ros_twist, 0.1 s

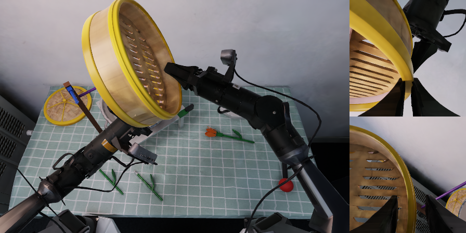R 318 -10 486, 51 86 1, 55 -31 -77, 27. L 256 37 445, 56 -74 37, 2 -44 -90, 6. Camera -17 -15 849, 50 1 -87, 1 -100 0

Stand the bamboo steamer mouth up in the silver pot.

right_twist: {linear: {x: 0.000, y: 0.000, z: 0.000}, angular: {x: -0.03, y: -0.03, z: 0.04}}
right_gripper: {position: 0.028}
left_twist: {linear: {x: 0.000, y: 0.000, z: 0.000}, angular: {x: 0.00, y: 0.00, z: 0.00}}
left_gripper: {position: 0.000}
